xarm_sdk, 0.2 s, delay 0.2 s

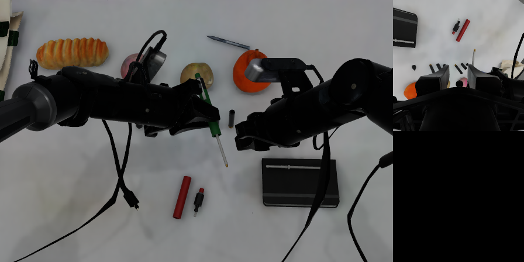R 293 -62 203, 10 51 -86, -29 84 47, 31. L 344 6 187, 14 -81 -57, -11 56 -82, 15. Camera -1 6 841, 44 2 -90, 0 -100 -3
right.set_servo_cartesian([293.1, -61.7, 202.9, 151.5, 13.1, -168.2])
right.set_gripper_position(266)
left.set_servo_cartesian([343.6, 5.8, 187.2, -124.7, -0.5, -169.8])
left.set_gripper_position(125)

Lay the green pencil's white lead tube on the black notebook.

right.set_servo_cartesian([271.9, -55.5, 211.7, 147.6, 12.1, -172.6])
right.set_gripper_position(275)
left.set_servo_cartesian([328.0, -8.1, 186.8, -123.9, 0.8, -173.3])
left.set_gripper_position(0)
